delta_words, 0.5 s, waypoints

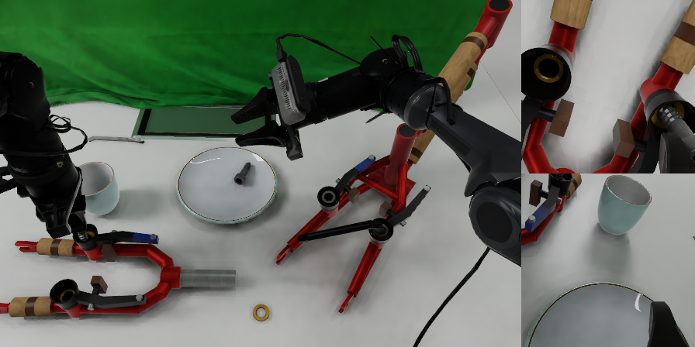R -15 387 437, -90 44 -3, -20 -34 92, 34. L -241 434 298, 0 100 2, -37 -2 93, 21. Camera 536, 3 75 67, 100 -3 0

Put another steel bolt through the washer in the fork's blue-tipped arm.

R right 0 tipaway 0 open 1 L down 11 away 1 tipnear 1 close 12
